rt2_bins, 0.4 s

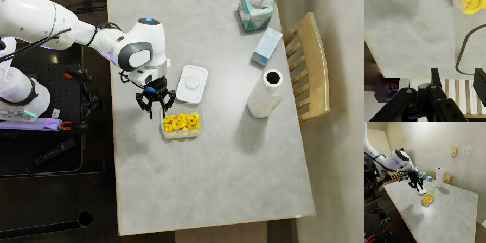R 505 -158 188, -3 -61 -79, 100 -1 -2, 40. Camera 561 -501 1379, 2 25 -97, 99 -10 0

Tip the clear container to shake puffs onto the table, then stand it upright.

0 128 128 128 128 128 128 138
